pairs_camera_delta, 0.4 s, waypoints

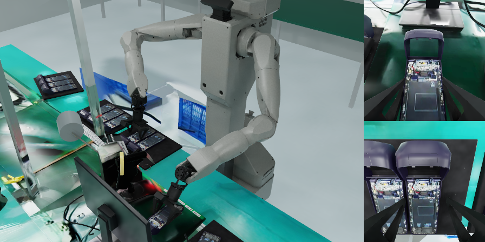R -255 72 2113, -15 89 43, -71 -40 58, 90. L -88 412 1623, -47 88 -4, -75 -37 55, 75. Base. Camera 1276, 0 -83 -56

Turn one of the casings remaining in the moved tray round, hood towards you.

R: position x=+2 y=+9 z=+4 rotation rx=-0.4 ry=+0.1 rz=-0.5 grip=-1 | L: position x=-1 y=+3 z=+3 rotation rx=+0.0 ry=+0.0 rz=+0.1 grip=-7
